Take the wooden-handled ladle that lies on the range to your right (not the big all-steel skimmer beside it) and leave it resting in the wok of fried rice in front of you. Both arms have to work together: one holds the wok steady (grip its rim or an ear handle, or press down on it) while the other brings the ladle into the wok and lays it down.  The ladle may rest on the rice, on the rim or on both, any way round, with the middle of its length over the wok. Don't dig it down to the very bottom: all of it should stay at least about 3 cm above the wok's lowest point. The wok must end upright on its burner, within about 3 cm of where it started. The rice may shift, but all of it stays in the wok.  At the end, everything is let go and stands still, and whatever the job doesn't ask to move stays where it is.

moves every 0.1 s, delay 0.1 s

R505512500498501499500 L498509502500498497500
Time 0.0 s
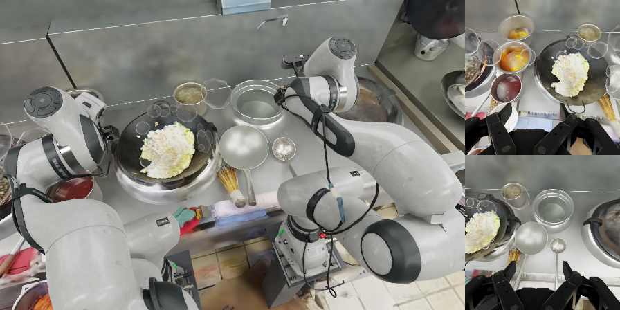C552 R554668440485587546595500530089e588621292 L397669389483587545595502531089e465621254

R509524500496501499500 L496518504499496494500
R515537500493502498500 L494528507499493490500
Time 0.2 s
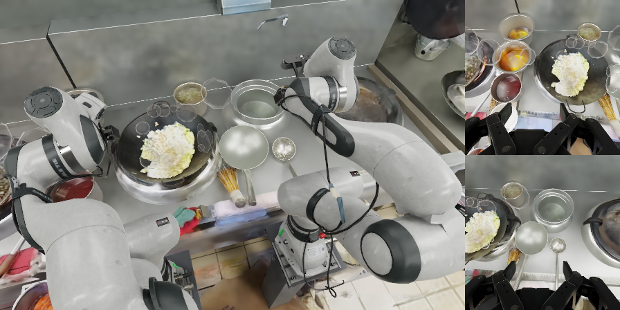C552 R554669440486588546596500530089e588621292 L397670389483588545595502531089e465620254

R519544502492502498500 L492533510500491488500
R522546504492502497500 L491535513500490487500
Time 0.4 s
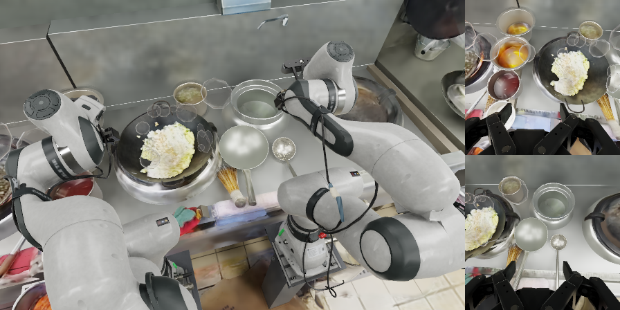C552 R555675439486590542596501529089e587620293 L396674389486589543594498534089e464618256

R522547506493502497500 L491536513500490487500
R522547506493502497500 L491536513500490487500
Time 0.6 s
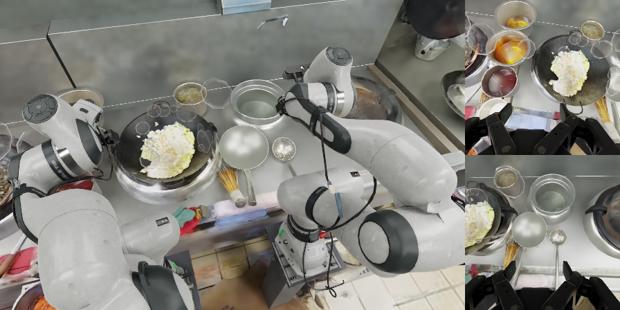C552 R558682439488592538596502527089e586618295 L395679391490590543592492538089e462615259

R522547506493501497500 L491535513500490486500
R522547506492501497500 L491535513499489486500
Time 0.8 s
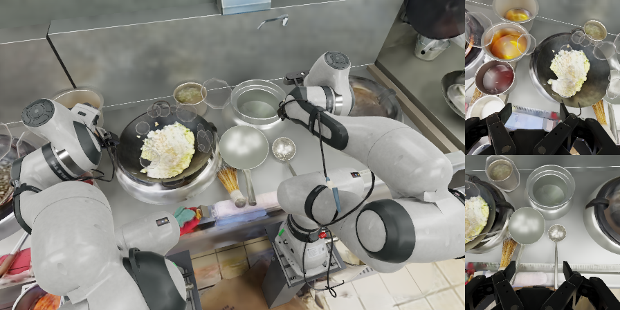C552 R560689439489593534597502526089e585614298 L394685392494591542590487542089e459611262

R522546506492501497500 L491535514499489486500
R522547506492501496500 L492535515499490487500
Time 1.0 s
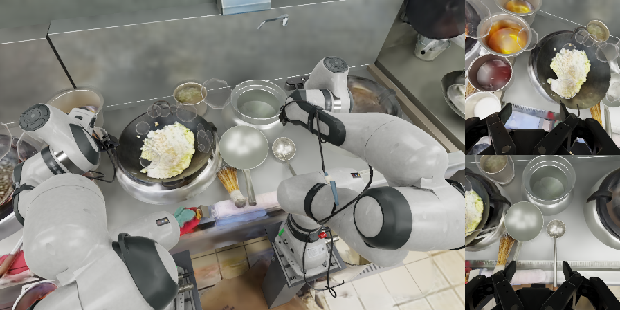C552 R563696439490595530597502525089e584611302 L392690393498591541587481546089e456607267

R522548506492501496500 L493535516500490487500
R522549506493501496500 L494534517500490487500
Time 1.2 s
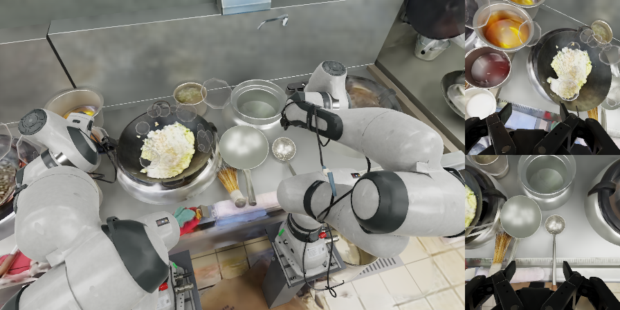C552 R565702439491596526597502524089e582607307 L391696394502592540583476550089e453603271

R522549505493501497500 L494534518500491487500
R521549505493501497500 L494533518499491487500
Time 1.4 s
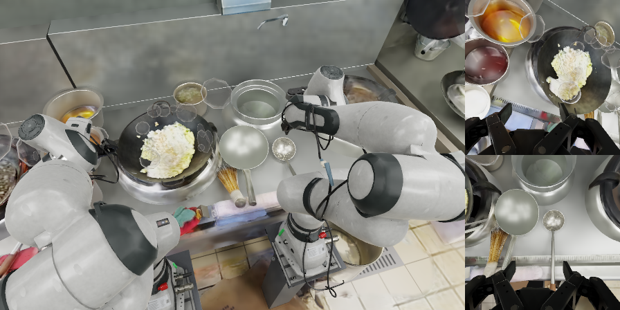C552 R568709439493597522597502523089e581603313 L391702395506591540579471555089e449600276

R521549505492501497500 L493533519499492488500
R520550505492501496500 L492533519499492489500
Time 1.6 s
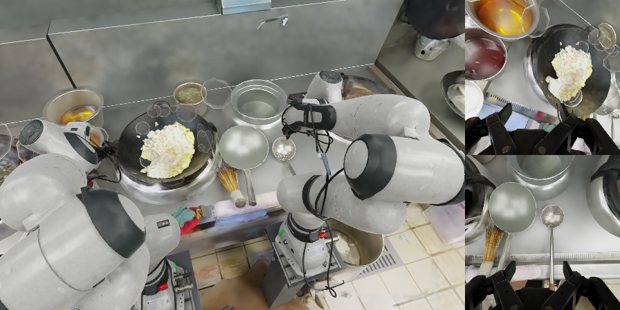C552 R570716439493598518598503522089e580599320 L390707396511591540574466558089e444598281

R520551506493501496500 L492534519499492489500
R519551507493501496500 L492535519499493490500
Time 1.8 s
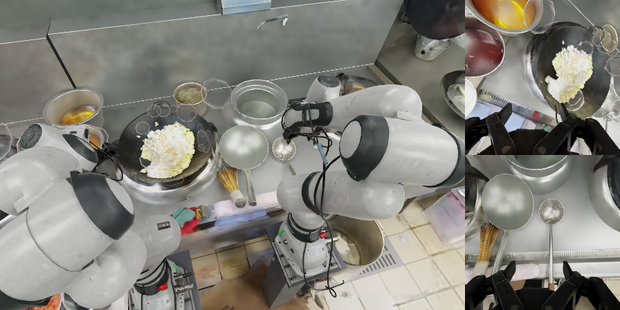C552 R572724438494599514598503521089e579596328 L390712398515591540569462562089e439596286

R519550508493501496500 L493535520499493490500
R517550509493500497500 L494535520499493491500
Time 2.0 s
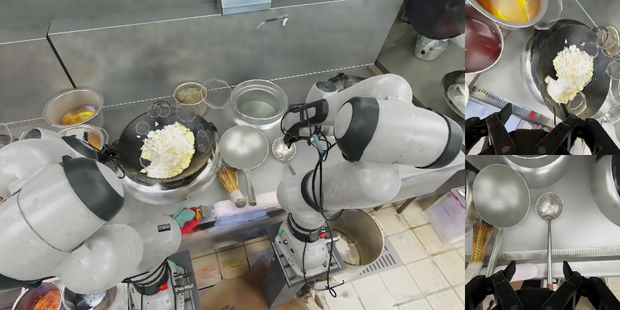C552 R574731437496599511598502519089e577594337 L390717400519590540563458565089e435594292

R514549510494500497500 L495534520499494492500
R510537511495500498500 L494525517499496495500
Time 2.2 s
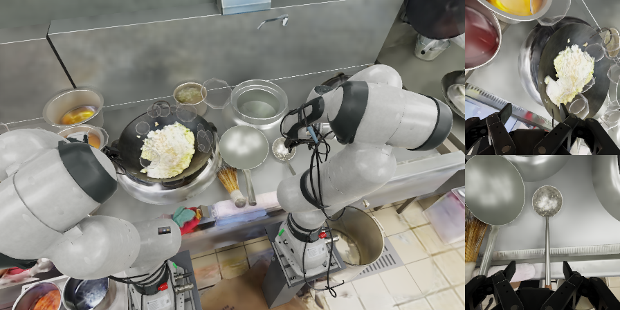C552 R576738437497600507598502519089e576593347 L390723401523589541558454567089e431593299

R508534510496500498500 L495521516499497497500
R506529511497500498500 L495517516500497497500
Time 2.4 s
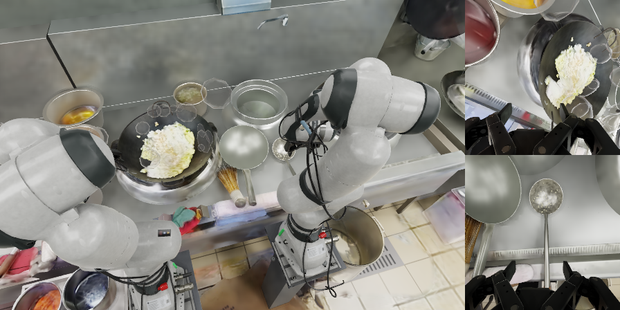C552 R577744437498600504598501518089e574593356 L390727403525588540555453569089e428593306

R505527510 L497515515501497497500
R505523509 L498514513501497498500
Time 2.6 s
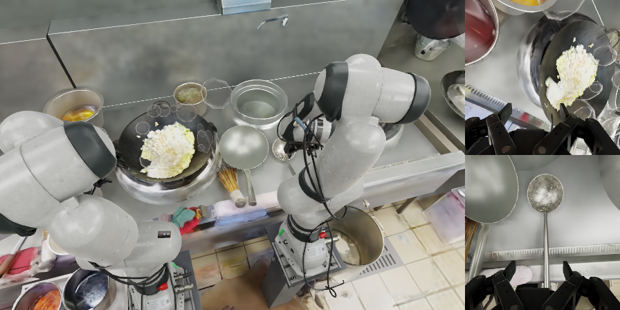C552 R577748438498600502598501518089e573593363 L390730404526588540553452570089e427593311

R505520509499500498500 L499511511
R505517508 L499508511501499499500
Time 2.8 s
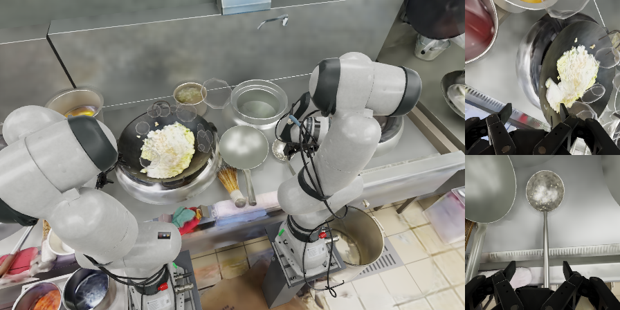C552 R578751438499600501598501518089e571594368 L391732405527588540551452571089e427593315

R504514509 L498505510
R503512509 L498504510501499499500
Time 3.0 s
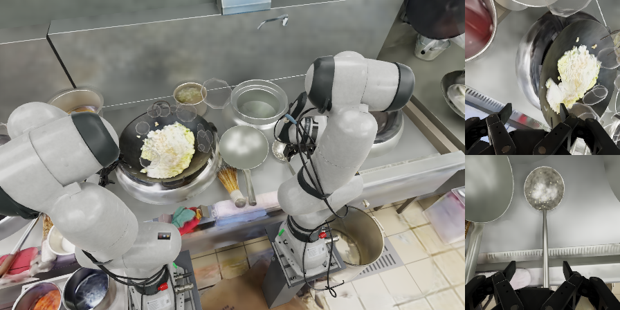C552 R578754438499600500598501518089e570595371 L391734406527587540550452572089e427593317

R502511508500499499500 L499503509
R501511508 L500503509
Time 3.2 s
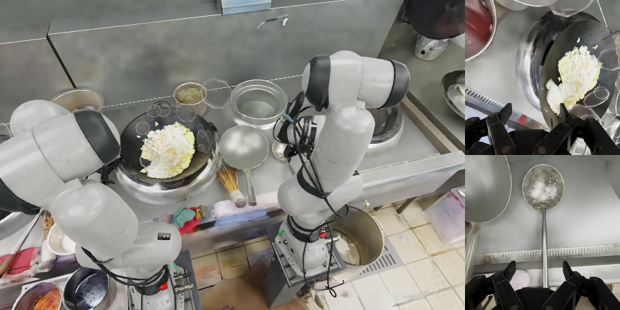C552 R578756438499600500598501517089e569595374 L391735407527588540550452572089e427593319

R500509508 L501502509501500498500
R500507508 L501500508
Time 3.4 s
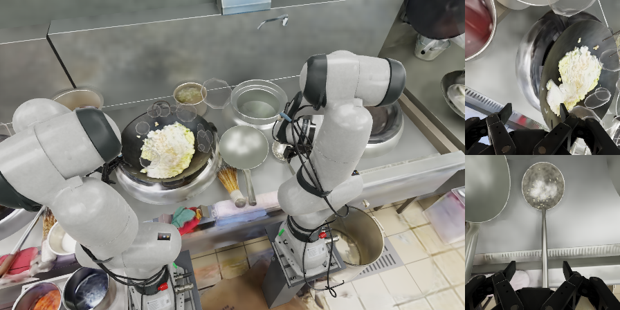C552 R578757438499600499598501518089e568596376 L391736407527588540549452572089e427594321

R501504508 L501499507
R501502508 L501497507
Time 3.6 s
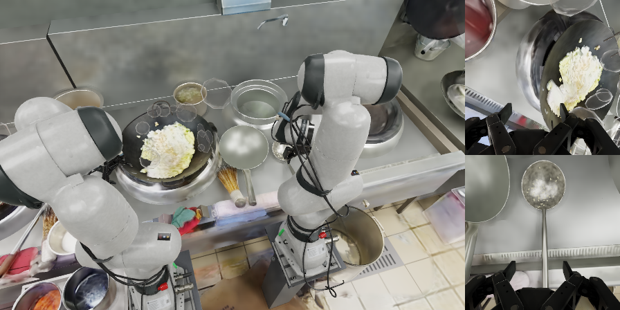C552 R578758438500600499598501518089e567596377 L391737407527588540549452573089e427594322

R501500508 L502496507
R501500507 L502496507502501498500
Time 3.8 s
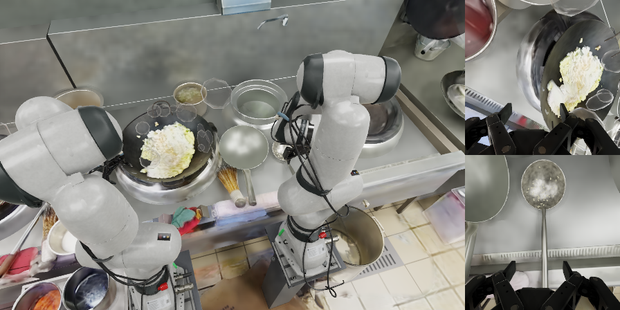C552 R578758438500600499598500518089e567597378 L390737407527588540549452573089e427594322

R500500506 L502496506502501498500
R500501504 L501497505
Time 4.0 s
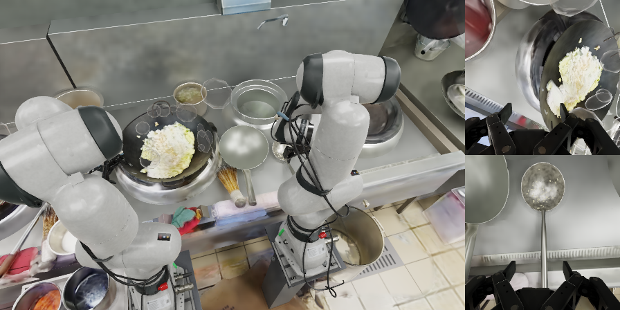C552 R579758439500600500598500518089e567597378 L391736408527587540549452573089e427594322

L501498503
hold
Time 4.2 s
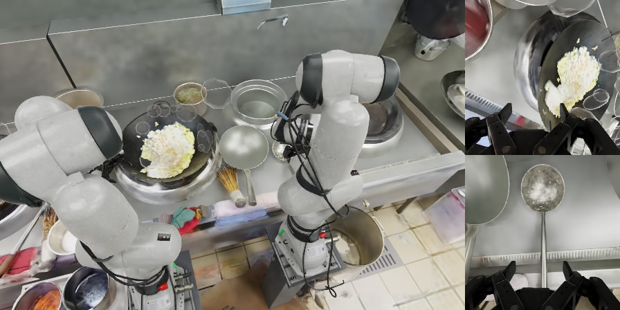C552 R579758440500600500598500518089e566597379 L391736409528587541549451572089e427594322

hold
hold
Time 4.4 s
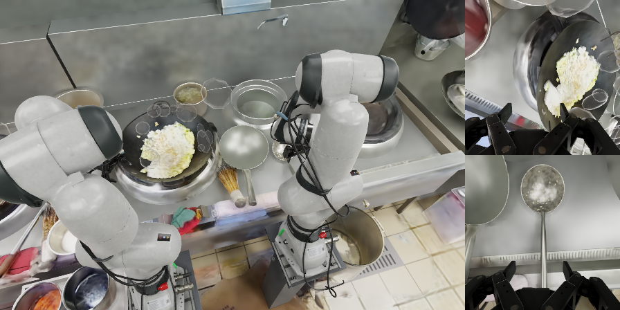C552 R579759440500600500598500518089e566597379 L391736409528587541549450572089e427594322

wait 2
R501511500 L502506502
R502523500 L503511505
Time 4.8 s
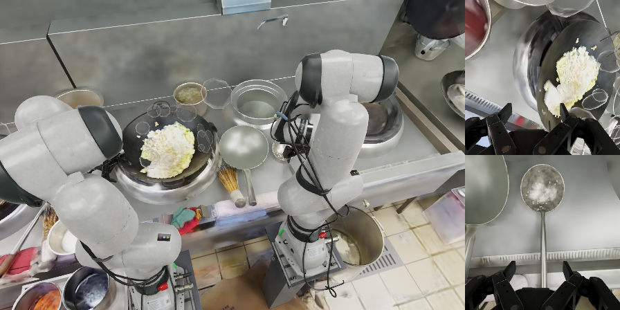C552 R579759440500600500598500518089e566597380 L391736409528587541549450572089e427594323

R504536500499498500500 L505518508
R508545500498497499500 L506524510
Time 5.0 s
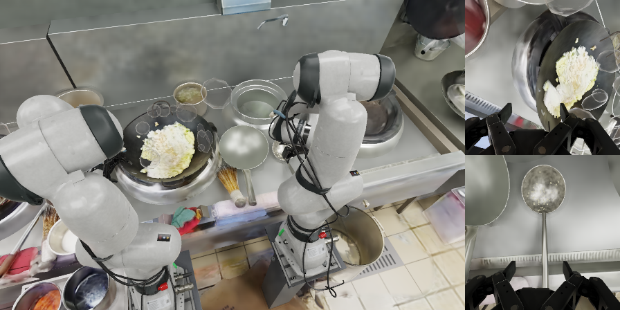C552 R578761440499600501598501518089e565598383 L392737410529586542548449571089e427594324

R509550502498498499500 L507527512
R509550503 L507528512
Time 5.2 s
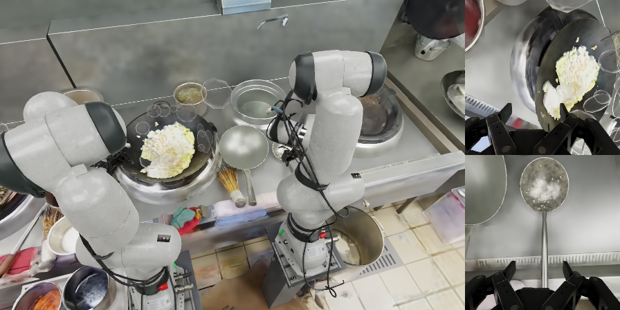C552 R578767440500600501598500520089e564602389 L393740411529586542548449571089e427595328

R507539504 L504522509
R505534504499499500500 L503519508
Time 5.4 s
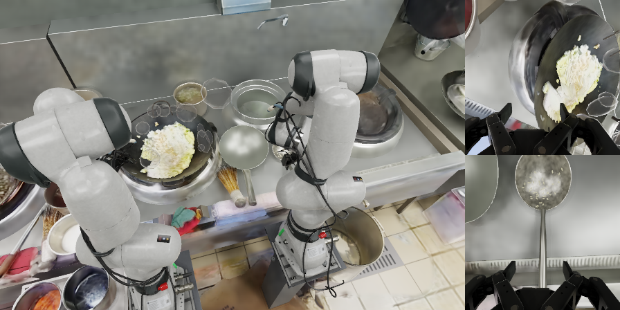C552 R579774439500600500598500520089e566606397 L394743413529586542548449571089e428596333

R503528505 L502516507
R502525505 L503514506
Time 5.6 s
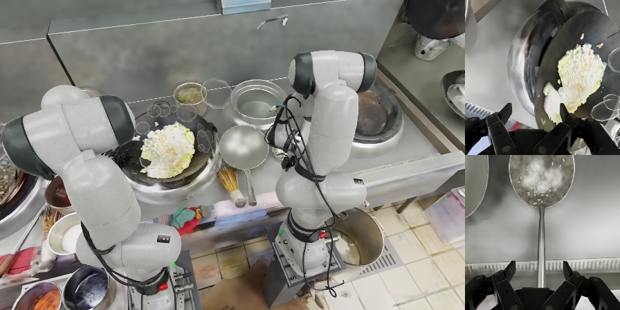C552 R580779439500600499598500521089e567610403 L395746414529586541549450571089e428597337

R502521504 L503513505
R502518503501500501460 L503511503500500501460
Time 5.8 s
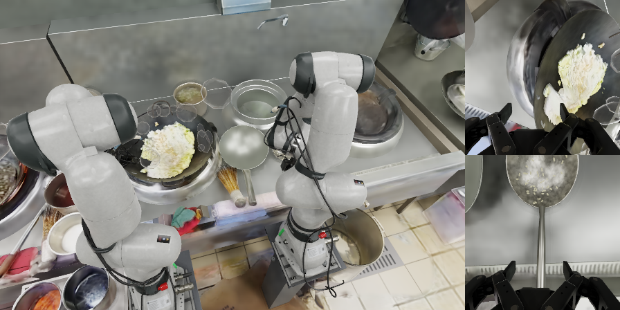C552 R580782440500600499598500521089e569613406 L395748415529586542549450571089e428598340

R502515503501500501460 L502509503500500501460
R502513503501500500463 L502508502499500500463
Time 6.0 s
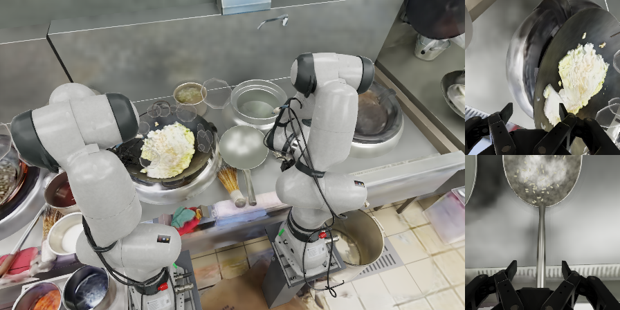C552 R580785440500600499598500521080e570616409 L395749416528586542549449571082e428599341

R503511503501500500474 L502507501499500500472
R502510503501500500485 L502506501499500500481
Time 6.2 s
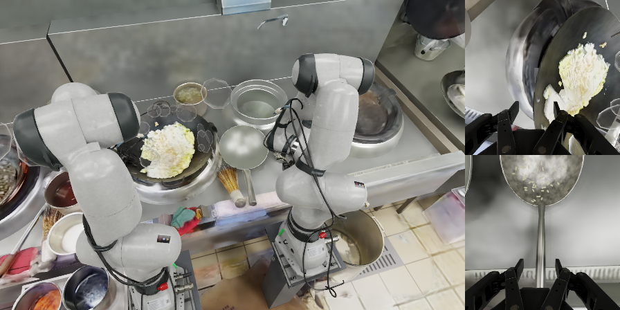C552 R580787440500600499598500521059e572617410 L395750416528586542549450571063e429599343

R501510503 L503506501499500500490
R502507503 L503505500
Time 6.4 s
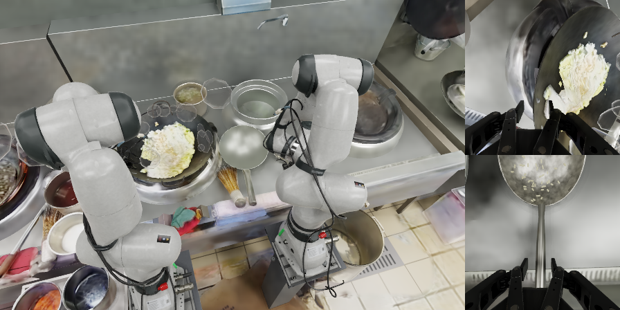C552 R580788440501600499598500521048e572619412 L395750416528586542549450571049e429600344

R502504503500500501460 L502504500500500500460
R502502503500500501460 L502503499500499500460
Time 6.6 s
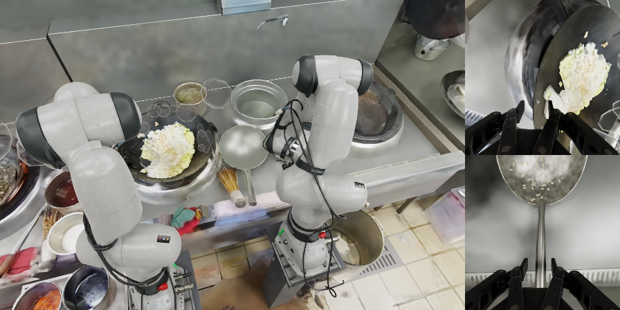C552 R580790440501600499598500521047e573620413 L396751417528586541549450571047e429600344

R502500503500500501460 L501502499500499500460
R502499502500500501465 L502502499499500500463
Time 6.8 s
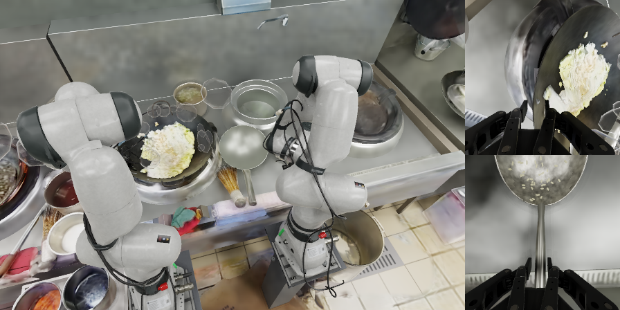C552 R580790440500600499598500521029e573620413 L396751417528586542549449571032e429600344

R502499501500500501476 L502502498499500500472
R501499501500500501481 L501502498499500500481
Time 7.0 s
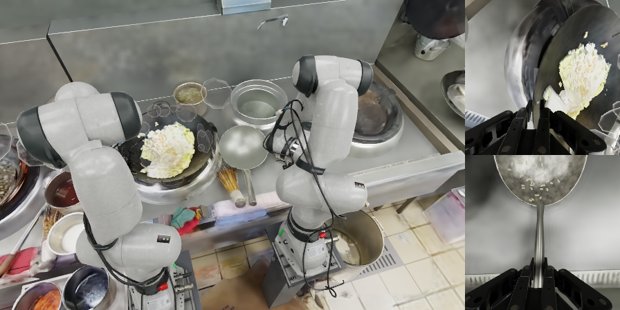C552 R580790440500600499598500521019e573620413 L396751417528586542549449571014e429600345

R501499501500500500481 L500501498499500500490
R501499501500500500481 L500501499499499500491
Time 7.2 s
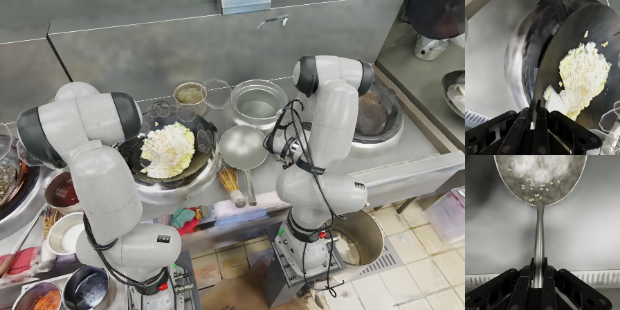C552 R580790440500600499598500521019e573620413 L396751417529586542549449571008e429600345

L500500499499499500491
L500500499499499501491
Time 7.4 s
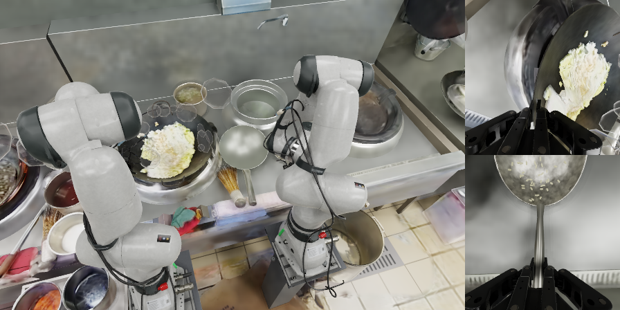C552 R580790440500600499598500521019e574620413 L396751417529586542549449571008e429600345

hold
hold
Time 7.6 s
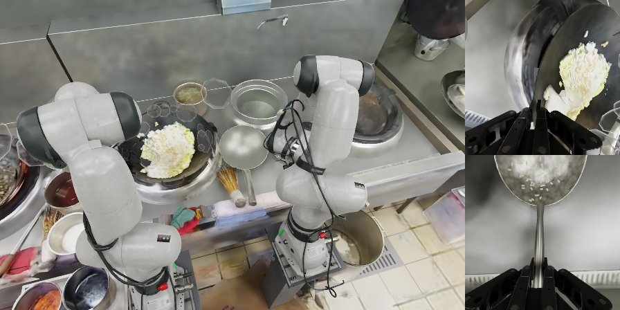C552 R580790440500600500598500521019e574620413 L396752417529586542549449571008e428600345

hold
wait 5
R499488499
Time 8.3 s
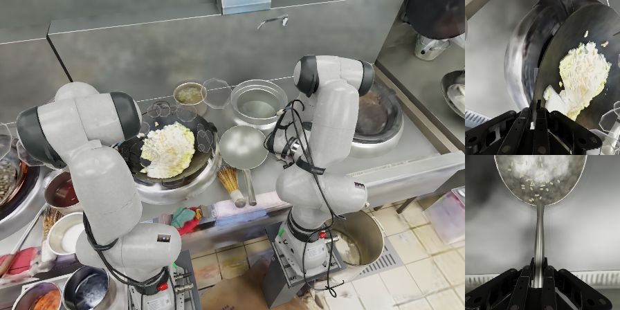C552 R580790441500600500598500521019e574620413 L396752417529586542549449571008e428600345

R499476499
R499458499
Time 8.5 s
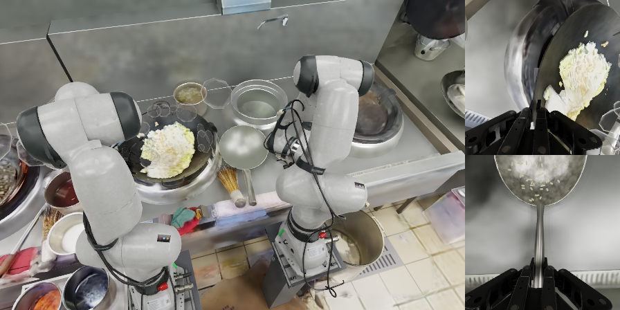C552 R581790440500600499598500521019e573620412 L396752417529586542549449571008e428600345

R498442500
R494430498
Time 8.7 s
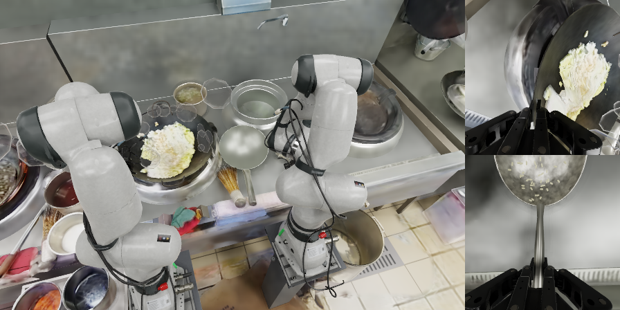C552 R581786441500600498598500521019e570617410 L396752417529586542549449571008e428600345

R489424497
R483423495
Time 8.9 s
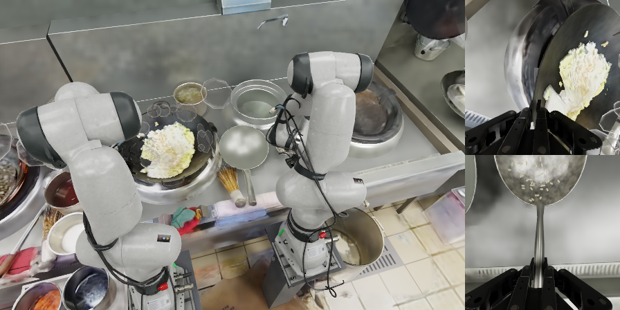C552 R582778443501600498598499521019e566610402 L396752417529586542549449571008e428600345

R478425494
R473431494502500503490
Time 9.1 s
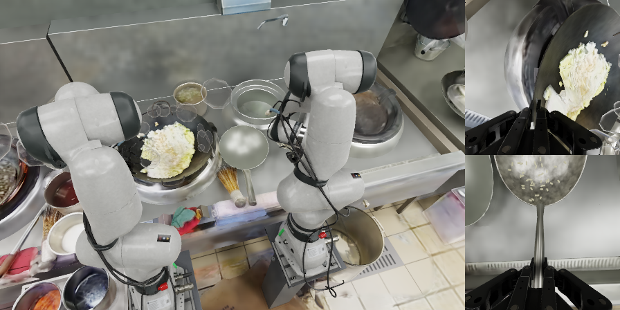C552 R581767444503600498598498521019e563603392 L396752417529586542549449571008e428600345

R471436495502500503490
R473447496502501504490
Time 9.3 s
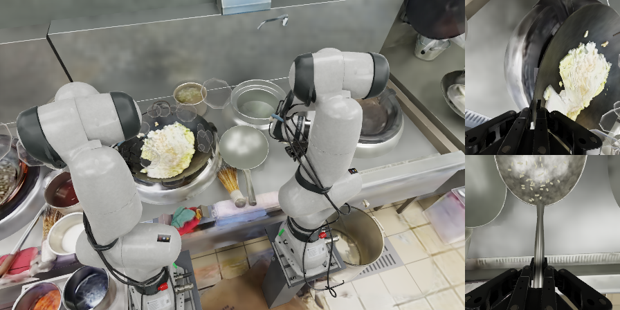C552 R578758444503600498598497522019e564598381 L396752417529586542549449571008e428600345

R477456498503501503490
R485471499503501503490
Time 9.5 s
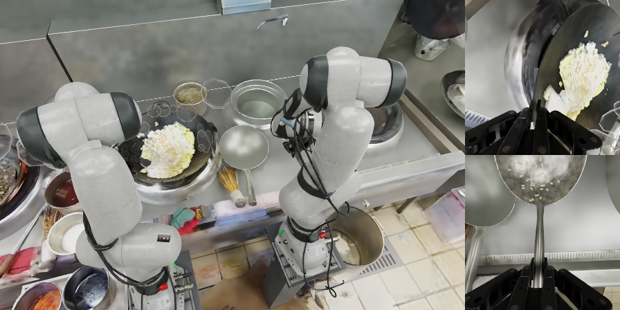C552 R575750444502600498598498521019e568595372 L396752417529586542549449571008e428600345

R490483499502500502490
R494492498
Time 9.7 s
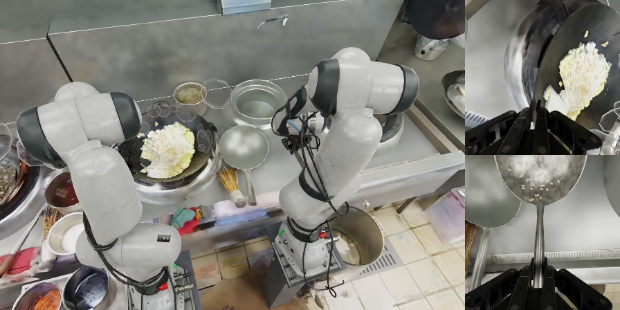C552 R573746444501600499598499521019e571594367 L396752417529586542549449571008e428600345

R497496499
R497497500
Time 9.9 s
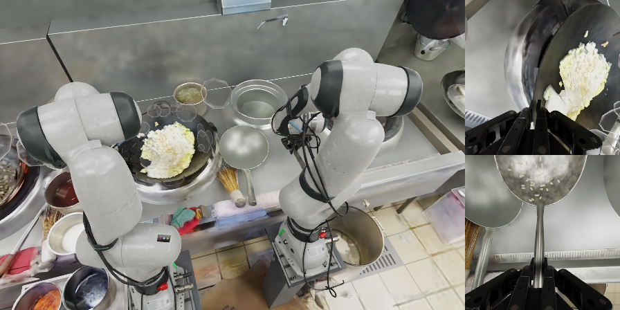C552 R572745443501600499598499521019e572593365 L396752417529586542549449571008e428600345

R498497501
R498496501
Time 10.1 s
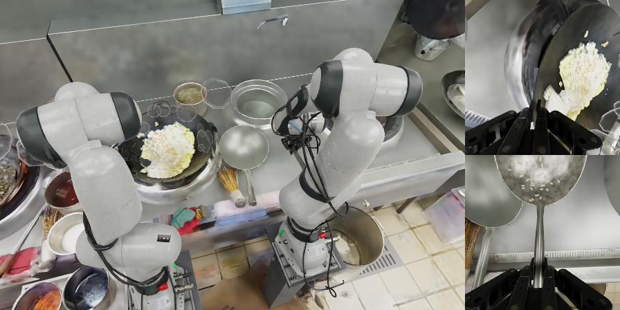C552 R572746443501600499598499521019e572593365 L396752417529586542549449571008e428600345

R498497501
R498497500
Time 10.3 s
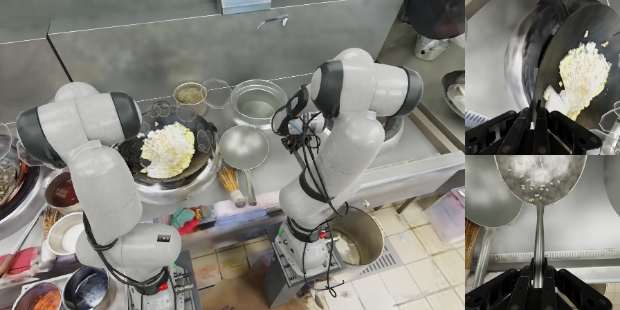C552 R572745443501600499598499521019e572593365 L396752417529586542549449571008e428600345

R498498500
hold
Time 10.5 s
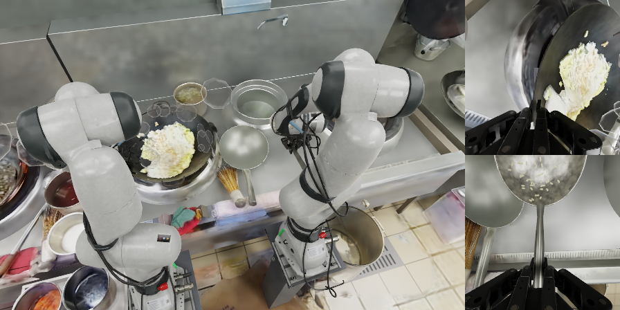C552 R572745443500600499598500521019e572593364 L396752417529586542549449571008e428600345

hold
hold
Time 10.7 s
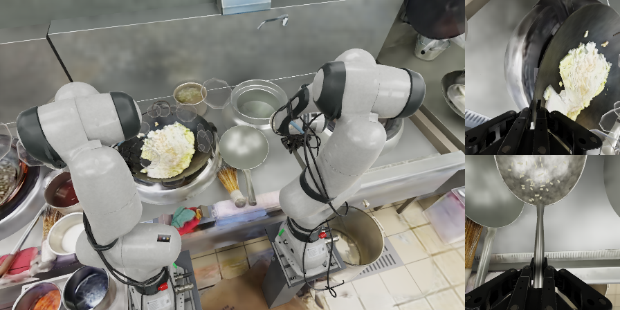C552 R571744443500600500598500521019e572593364 L396752417529586542549449571008e428600345

hold
R491494501500498500490
R481487502500495500490
